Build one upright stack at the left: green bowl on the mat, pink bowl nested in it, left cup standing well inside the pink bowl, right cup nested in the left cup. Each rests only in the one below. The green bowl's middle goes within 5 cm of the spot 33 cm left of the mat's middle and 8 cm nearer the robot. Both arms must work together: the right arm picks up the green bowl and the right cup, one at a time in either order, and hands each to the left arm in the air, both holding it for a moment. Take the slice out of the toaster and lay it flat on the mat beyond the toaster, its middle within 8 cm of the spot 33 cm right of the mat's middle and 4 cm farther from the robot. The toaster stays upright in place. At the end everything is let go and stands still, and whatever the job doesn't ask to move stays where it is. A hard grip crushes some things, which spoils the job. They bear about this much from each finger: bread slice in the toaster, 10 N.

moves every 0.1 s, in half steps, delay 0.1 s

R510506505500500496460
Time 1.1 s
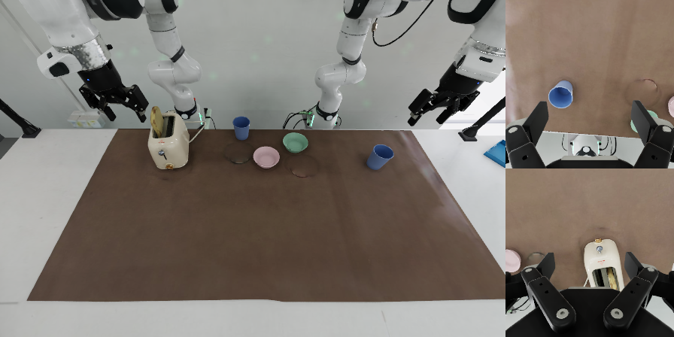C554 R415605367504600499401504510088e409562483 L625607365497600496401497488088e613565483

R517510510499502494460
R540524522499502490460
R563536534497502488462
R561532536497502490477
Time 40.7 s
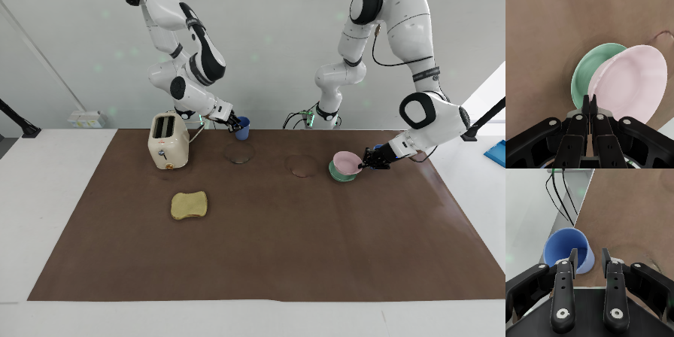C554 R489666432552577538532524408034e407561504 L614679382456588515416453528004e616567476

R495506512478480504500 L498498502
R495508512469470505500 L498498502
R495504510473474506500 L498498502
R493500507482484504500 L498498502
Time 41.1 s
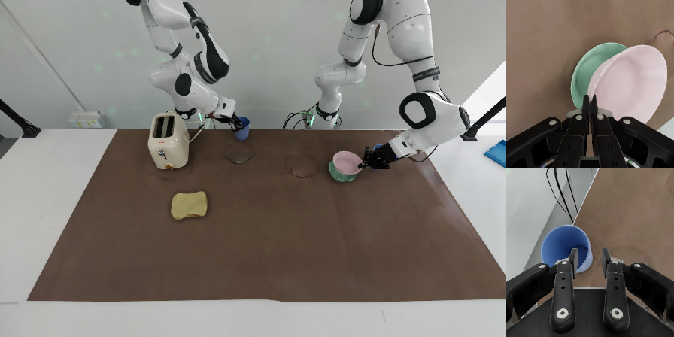C554 R490668434548580536541516410034e407561505 L614679382456588515416453528004e616567476

R492498505490492503500 L498498502
R488498501492496503500 L498498502
R486498501494498503500 L498498502
R486498501494498503500 L498498502
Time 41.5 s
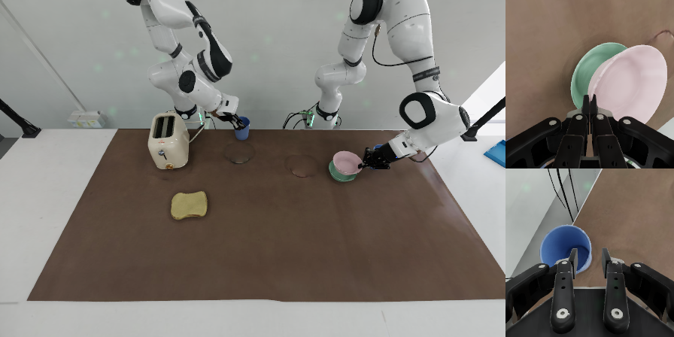C554 R490668434545582535545513411034e407561506 L614679382456588515416453528004e616566476

R490496501494498501500
R494496501
R496496502
L498500504
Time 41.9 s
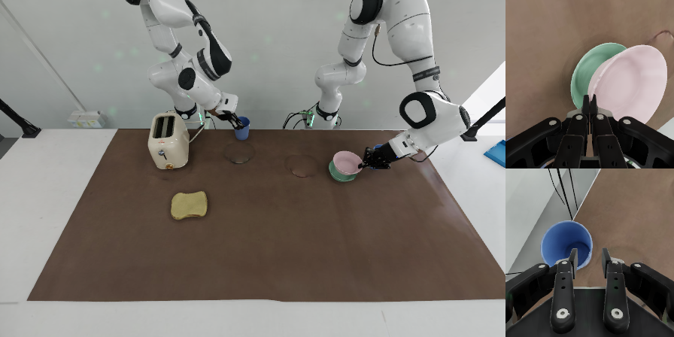C554 R489668434545583533545510412034e406561507 L614678382456588515416453529004e616566476

L498502504
L498502504
L498502504
hold
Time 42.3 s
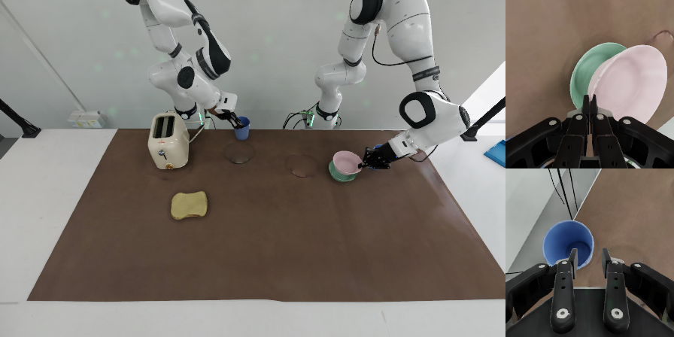C554 R489667435545583533545510411034e405561508 L614678382456588515416453528004e616566476

hold
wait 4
R506510501 L502512498
R510516503 L502520498498500498497
R519534510 L502538496
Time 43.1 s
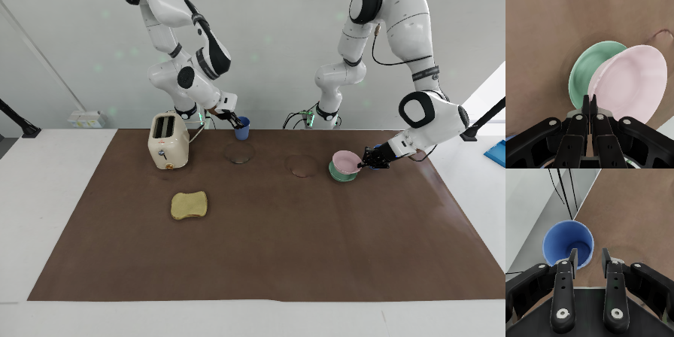C554 R489668435545583532545510411034e405561508 L613679383456588515416453528004e616566477

R527550514 L503552494
R532558519 L501552494
R538558519 L501546492
R533544515 L501534488
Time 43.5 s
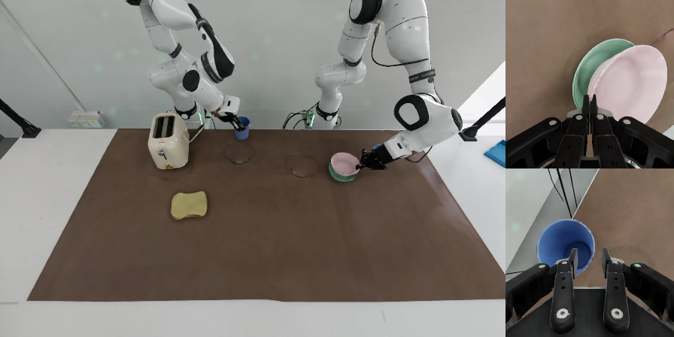C554 R491673437543584532545510411034e406561506 L613683384457589515415455527004e616566476

R527532510 L501524486
R520516506 L503518484
R516508503 L501516484
R514502501503502494466 L501514484496502504525
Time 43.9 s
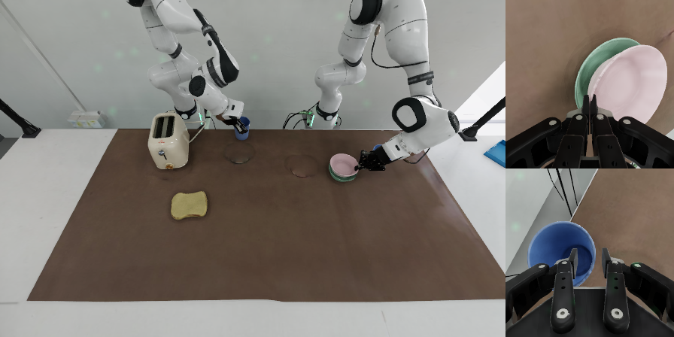C554 R493678438542585533545511412034e408561503 L613685384457589515415455527004e616567475

R514500501503502494466 L501514484496502504525
R514502501503500494467 L501514486498502504524
R514502501503500494482 L499510490498502504511
R510502501500500496495 L503496488
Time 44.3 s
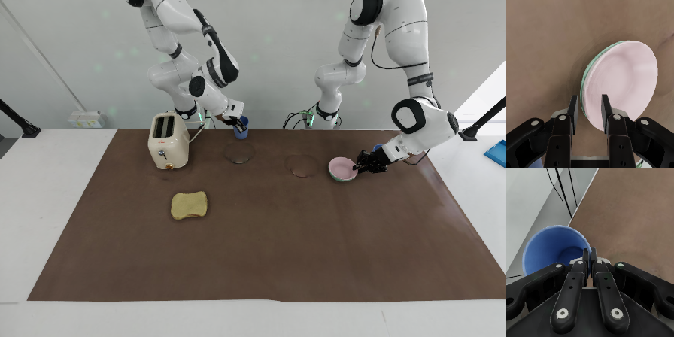C554 R494678438543584533545511411006e408561503 L614687383458590515415455528028e616567475

R506502499500500498495 L507482487
R504492498500500500495 L519452486
R500484498 L531430487500496502500
R505464492500504500495 L539404489500488496508
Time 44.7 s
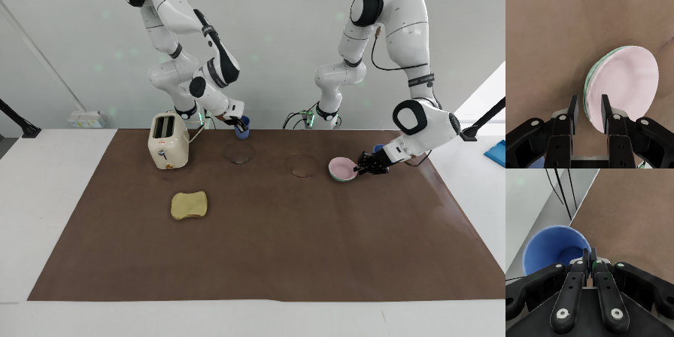C554 R495678439544583533545511411006e409561503 L615685381457589513415455529028e617567474

R509446489500508500495 L543386496501482490508
R527428468500514502495 L537386509503476484507
R542418456502520502495 L530394523504474478500
R551420446502520504495 L537420537504474478500
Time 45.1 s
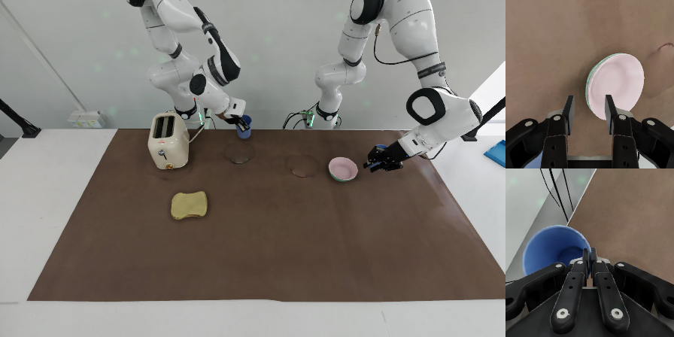C554 R498674436546583531542510410006e409561503 L620673377459591509412458524036e617566478

R555428441503518506495 L546442548506476480500
R556440437503516506495 L553462559506478482500
R536464451505512508495 L543478556505484488500
R539472445505510508495 L555486563505484488500
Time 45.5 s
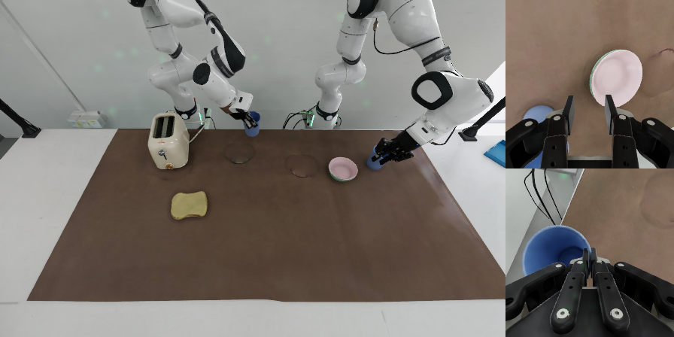C554 R507663428550583525534508406006e411561501 L625665379465594505408465515036e615564485

R541474439505512510495 L566490570505482486500
R550466430503514510495 L580490577506480482500
R539472445503510508495 L560488566503482486500
R541470441501512508495 L560488568501482486500
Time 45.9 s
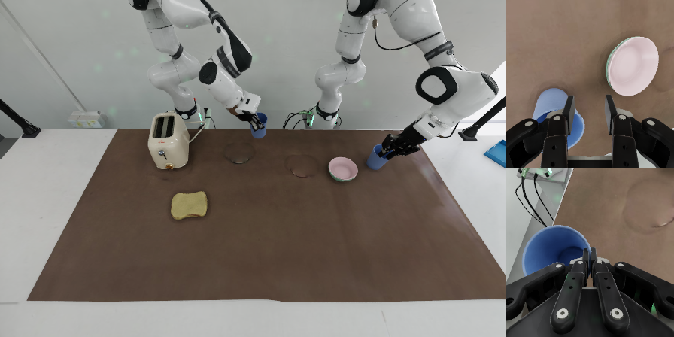C554 R514660421551583524529510405006e414561495 L634665385469595505406468510036e615564489

R544470438501512508495 L562490568501480484500
R552464428501514510495 L574494573502480482500
R539472441499512508495 L557492561501482486500
R544472438499512508495 L551496559501482486500
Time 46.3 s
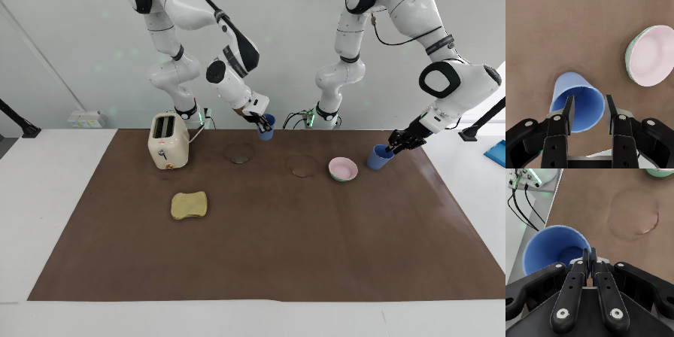C554 R522655413551583522524511403006e419562489 L644664392473596502404473503036e614563494

R546474432499514508495 L547498556501480484500
R551468426499516508495 L549502557502480482500
R539474441499514508495 L536498549501484486500
R537476443501514508495 L526504542499482484500
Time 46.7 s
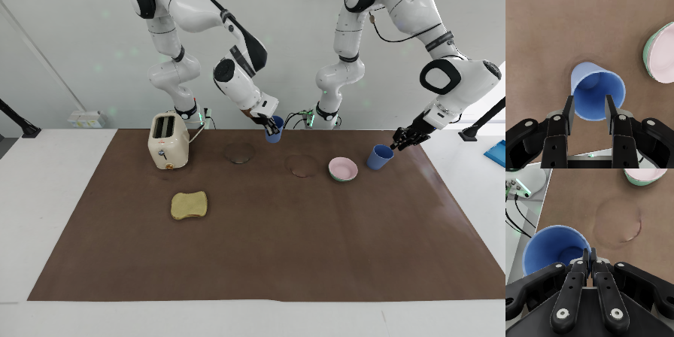C554 R529652407552583519519511402006e422564484 L650665396477597501403477497036e614563497

R533480449499514508495 L521510538499482484500
R530478450499514508495 L517514536501480484500
R526480456499512508495 L513512535501482486500
R522482460499514508495 L511508531501482486500
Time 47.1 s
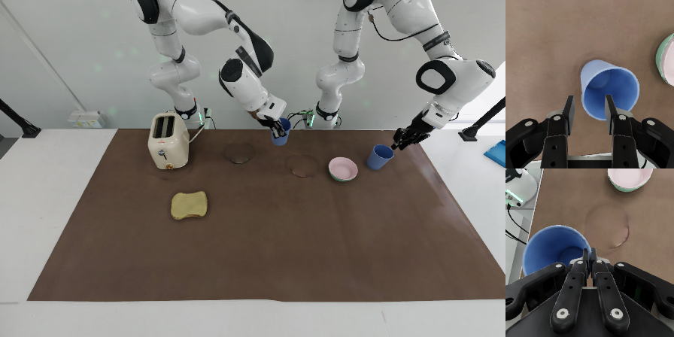C554 R534650401552584517514511402006e425565479 L653668398481598499402481491036e613563499

R517484465499514508495 L508502529501484484500
R515484469497514508495 L506498527501484484500
R513484471497512508495 L504496524501484484500
R512484473497512508495 L504496524501484486500
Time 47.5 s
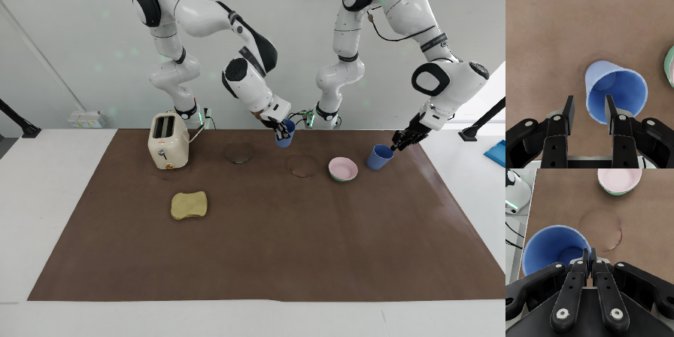C554 R537649397552584515509512401006e427566477 L654670398485599499402485486036e613563500

R512486475497516508495 L504494526501488488500
R512486473497520508495 L506492527501490490500
R508490479497516508495 L506492527501492490500
R503490484497512506495 L506490525501494492500
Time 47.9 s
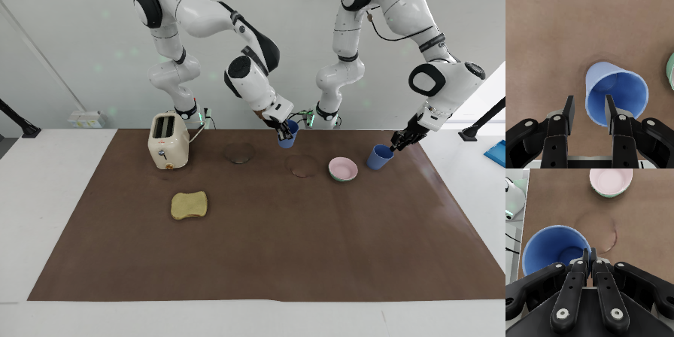C554 R539648395552584512503512401006e428567476 L653671399487599498402487483036e612563500

R499490486497508506495 L506490525501494492500
R497492486497506506495 L502490520499494494500
R497492488499506506495 L501492516498496496500
R497492488497506506495 L499496510
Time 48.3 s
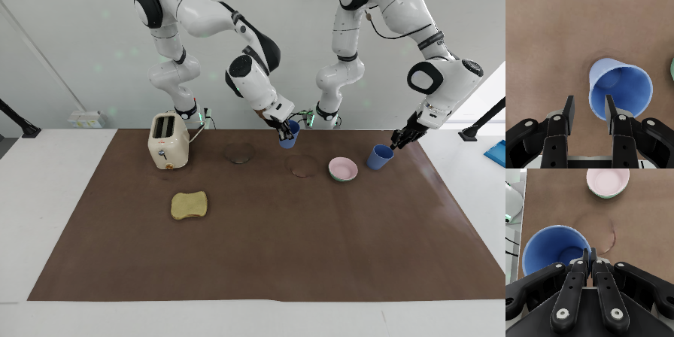C554 R540648395553584511501512401006e428567476 L654670401490599498402490480036e611563503

R497492490499504506495
R499494494 L502502498
L503504494
L503504494
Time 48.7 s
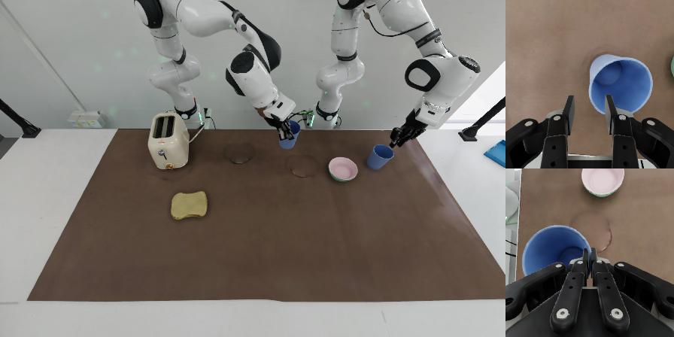C554 R539647393551586508498511401006e428567476 L654669402491600497403490480036e609563505

L503504494
L503504494
L503504494
L503504494
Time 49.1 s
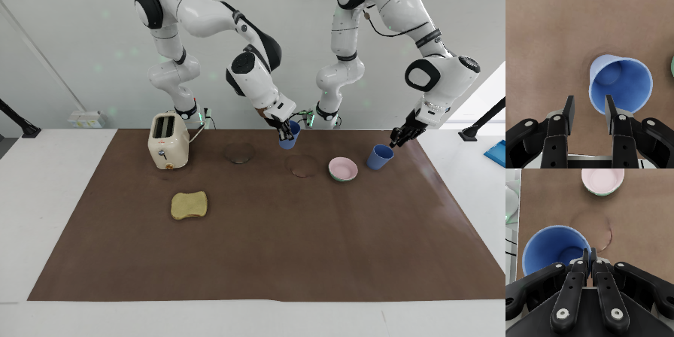C554 R539647393550586509498511401006e429567475 L654669402491600497403490480036e609563505

L503504494
L503502494
L503500494
L503498494
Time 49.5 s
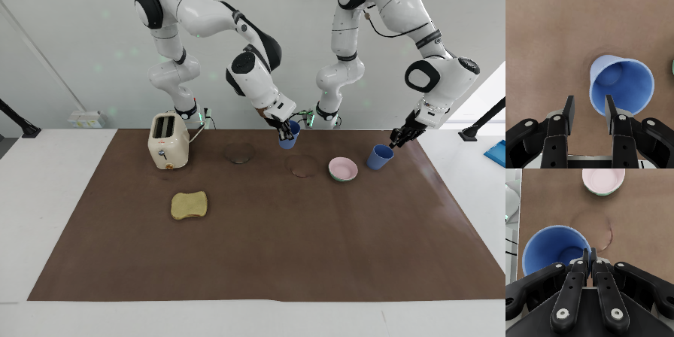C554 R539647393550586509499512401006e429567475 L654670402491600498403490480036e610563505

L500496496
L500496498
hold
hold
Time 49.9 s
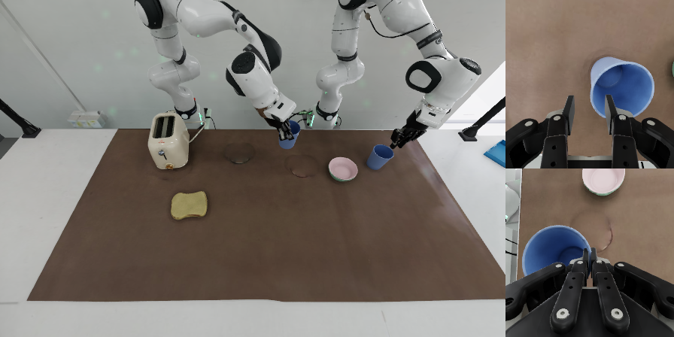C554 R539647393550586509499512401006e429567475 L654669401491600498403491480036e610563504

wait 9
L498506500
L496514500
L494532497
L492550497
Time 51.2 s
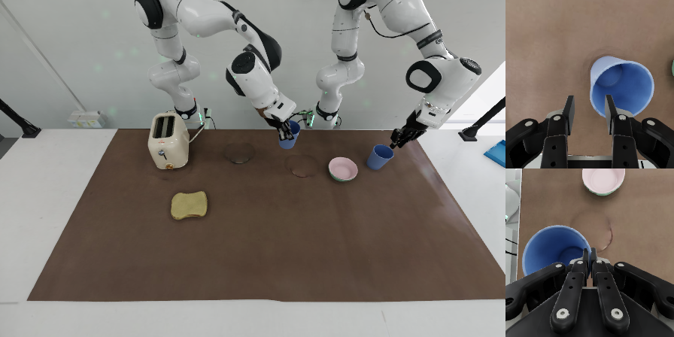C554 R539647393550586509499512401006e429567475 L654670402490600498403490480036e610563504

L492560495
L490564495
L490552495
L492538495
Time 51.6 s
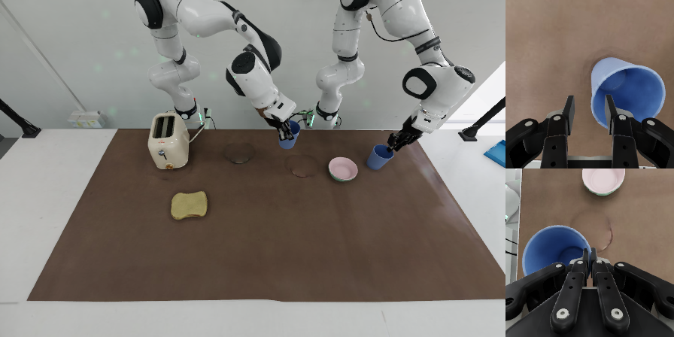C554 R539647393550586509499512401006e429567475 L654677402490600500403491480036e611563501

L492524495
L492514495
L492510497496500500464
L492508497496500500464
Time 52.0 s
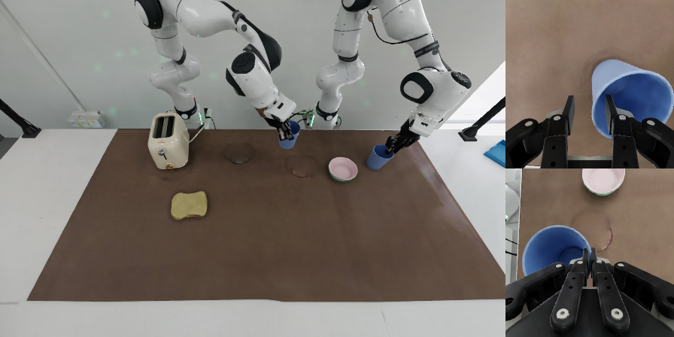C554 R539647393550586509499512401006e429567475 L654679402490600500402491480035e612563499

L494510497496500500466
L494508497496500500483
L494508499
L496508502
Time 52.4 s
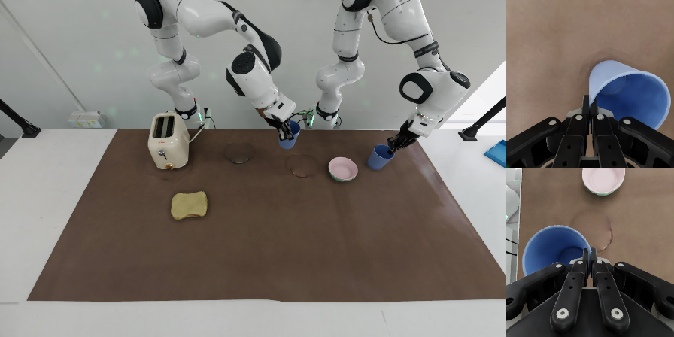C554 R539647393550586509499512401006e429567475 L654679401491600499402491480004e612563499

L496496502
L496486502
L490454501498492500497
L486424501498484500497
L458396496498472500497
L432376494500464502497
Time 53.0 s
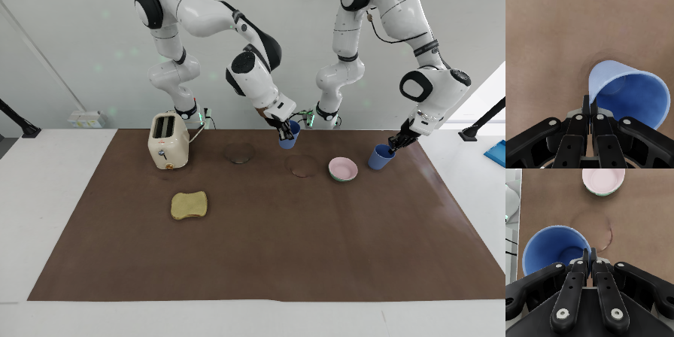C554 R539647393550586509499512401006e429567475 L653676400491600498403491477004e611563501

L412388494500466502497
L402410493500468502497
L402432495500470502497
L426454497500478502497
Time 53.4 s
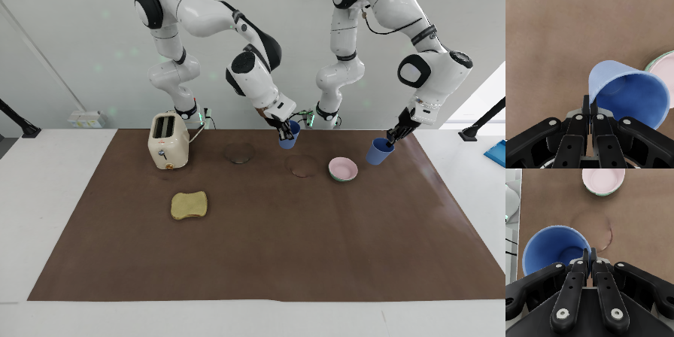C554 R539647393550586509499512401006e429567475 L641663398492600496408491463004e606564508

L426472497502478502497
L420482497502476504497
L408490498502474504497
L424490501502478502497
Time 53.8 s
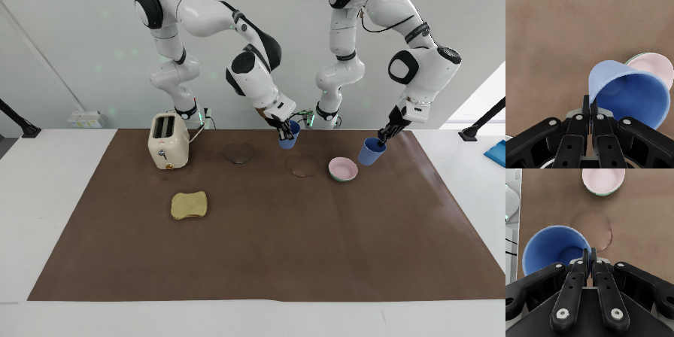C554 R539647393550586509499512401006e429567475 L630660395493600495412491454004e604564511

L429496504500476502497
L438500503500476502497
L442502503498476502497
L450500502498478500497
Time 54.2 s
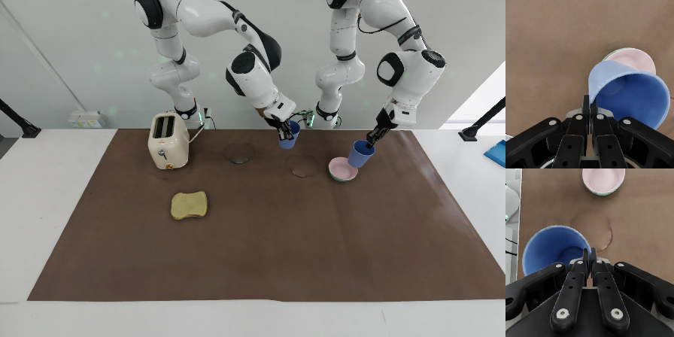C554 R539647393550586509499512401006e428567475 L618662394492600496417491444004e602564511

L458500502498478500497
L466498503498478500497
L472496504498480502497
L476496504498480502497
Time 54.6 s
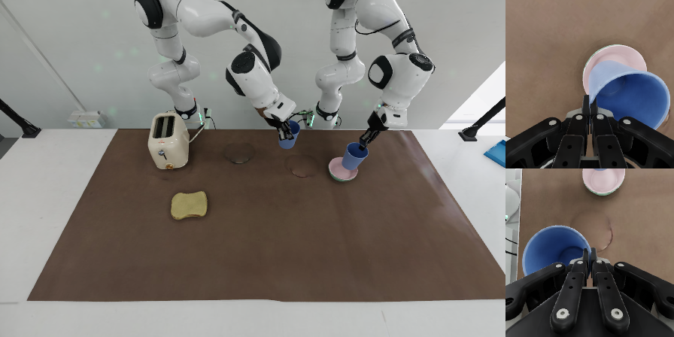C554 R539647393550586509499512401006e428567475 L613664394493600495422492438004e601564511

L478494504498482502497
L482492504498486500497
L482494504498478500497
L480494502498472500497
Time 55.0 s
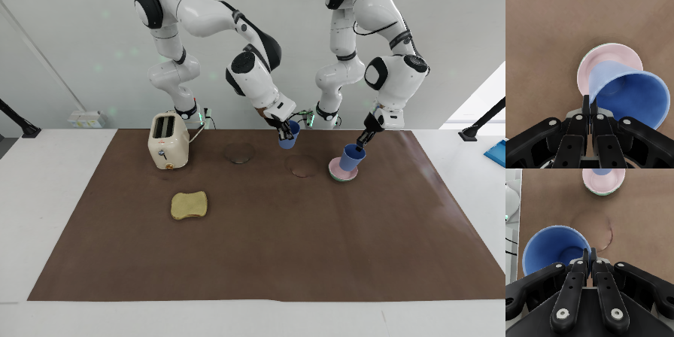C554 R539647393550586509499512401006e428567475 L610665393494600495426492433004e601564511

L484494505498474502497
L490490505498482502497
L495488506498488502497
L499486506498490500497
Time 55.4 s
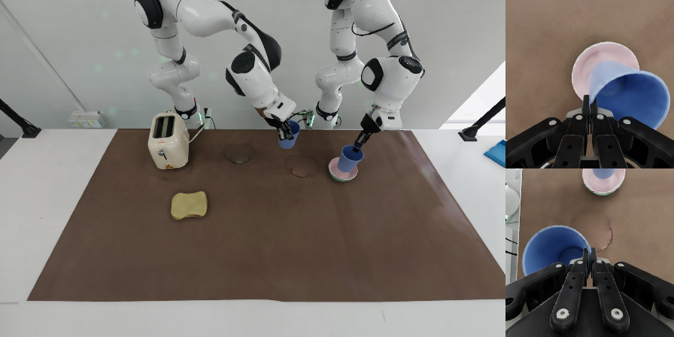C554 R539647393550586509499512401006e428567475 L608666393494600494432492427004e600564511

L499486506498492500497
L499486506498494500497
L499488506
L501492508
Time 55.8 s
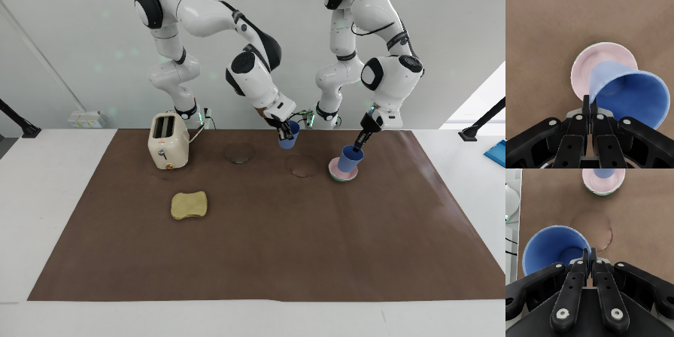C554 R539647393550586509499512401006e428567475 L607665393494600493434491426004e600565511

L501496508
L501498506
hold
hold
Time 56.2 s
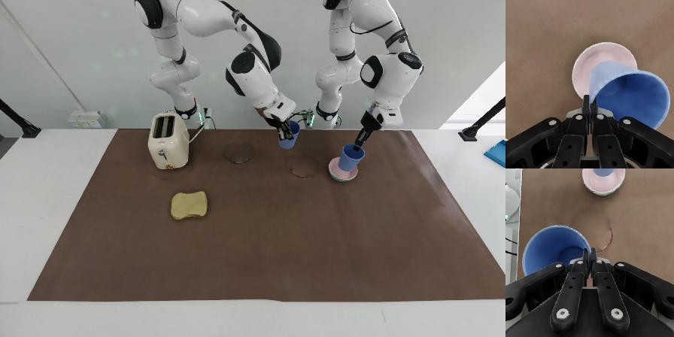C554 R539647393550586509499512401006e428567475 L608664394494600492435490425004e599565513

hold
hold
hold
hold
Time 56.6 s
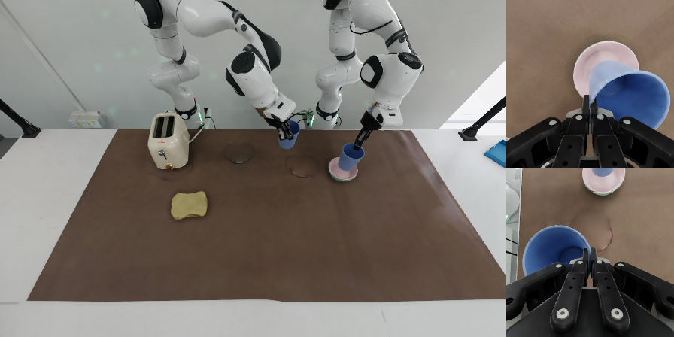C554 R539647393550586509499512401006e428567475 L608664394494600493435491425004e599565513

hold
L498508496
L498516496
L498536496
L498554496500500502497
L499566492
L499570490
L499560488
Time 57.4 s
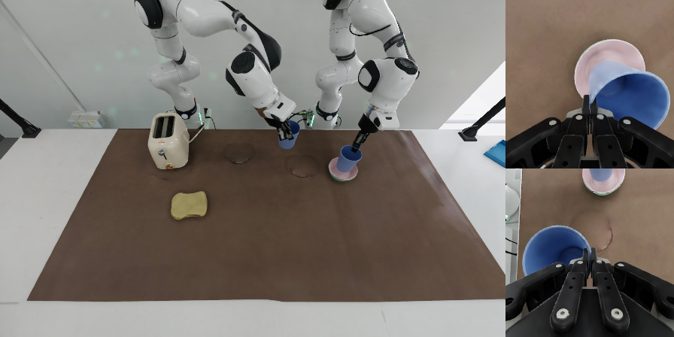C554 R539647393550586509499512401006e428567475 L607669395494600493435491424004e599565512

L499546488
L499530488
L499518488
L499512490
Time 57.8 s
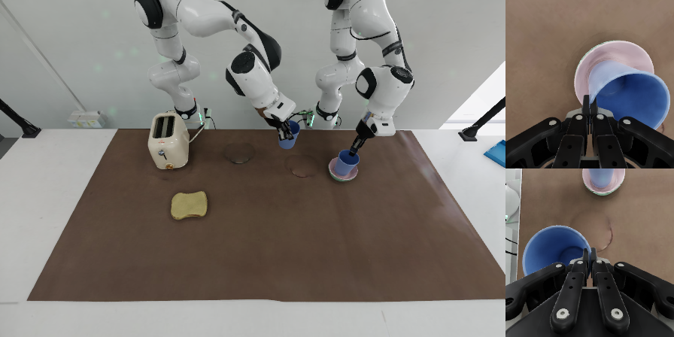C554 R539647393550586509499512401006e428567475 L608675395494600494435491424004e600564509

L499512490
L499512492498502502525
L499510494498502502525
L498506496500502500524
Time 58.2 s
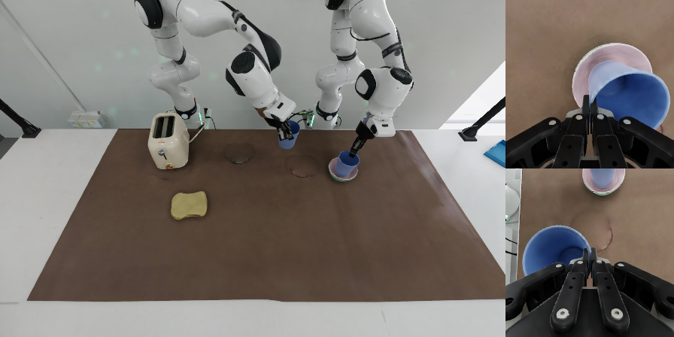C554 R539647393550586509499512401006e428567475 L608676394494600493436490424011e600564508

L498502500500502500511
L498490500
L500480500
L500452500
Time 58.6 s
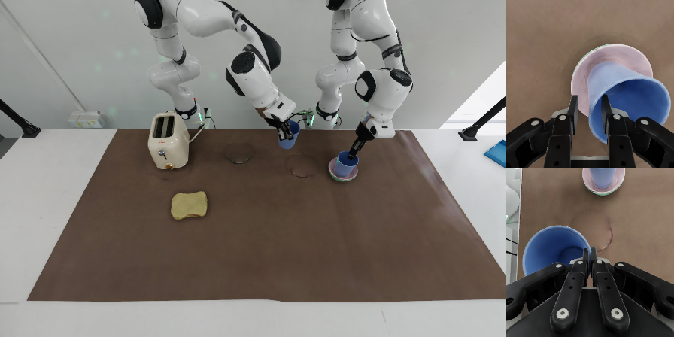C554 R539647393550586509499512401006e428567475 L608676394493600493435490424028e600564507

L500426502502498502500
L483396511505490510505
L470374519507482517505
L447366529508476521500
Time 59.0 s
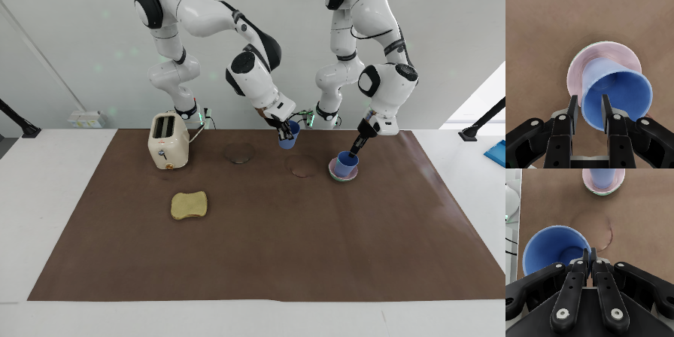C554 R539647393550586509499512401006e428567475 L606669393490599494436489424031e600564509

L429366536508472521500
L416386541508472519500
L414408541509474517500
L416426541509476515500
